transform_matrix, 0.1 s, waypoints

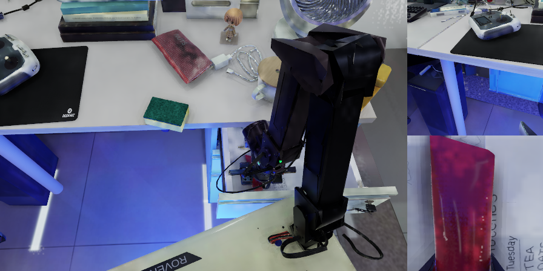R 186 -305 -139, 13 -7 -99, -33 -94 2, 35. L 235 301 108, 98 5 -21, 4 -100 -6, 87. Camera -38 -58 597, 48 -19 -86, -37 -93 0
right matrix: 0.933 -0.334 0.133 0.186 -0.328 -0.942 -0.065 -0.305 0.147 0.017 -0.989 -0.139; gripper: 0.035
left matrix: 0.217 0.038 0.975 0.235 -0.049 -0.998 0.050 0.301 0.975 -0.058 -0.215 0.108; gripper: 0.087

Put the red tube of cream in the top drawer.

right matrix: 0.930 -0.337 0.150 0.190 -0.333 -0.941 -0.054 -0.303 0.159 0.001 -0.987 -0.144; gripper: 0.053
left matrix: 0.217 0.038 0.975 0.235 -0.049 -0.998 0.050 0.301 0.975 -0.059 -0.214 0.108
